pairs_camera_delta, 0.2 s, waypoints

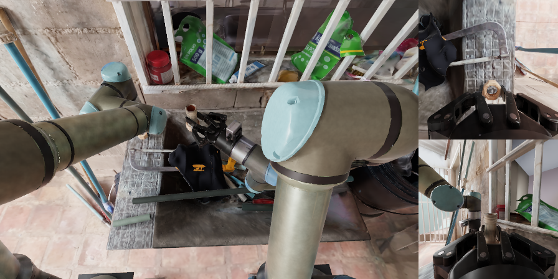R -51 -70 676, -78 -54 32, 63 -66 42, 32. L -276 -29 865, -2 53 84, -100 1 -3, 46. Camera 757, 1 -53 -85

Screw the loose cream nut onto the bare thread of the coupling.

R: position x=+0 y=+0 z=+0 rotation rx=+0.0 ry=+0.0 rz=+0.1 grip=-32 | L: position x=+1 y=-25 z=-38 rotation rx=+0.3 ry=+0.1 rz=-0.1 grip=-40
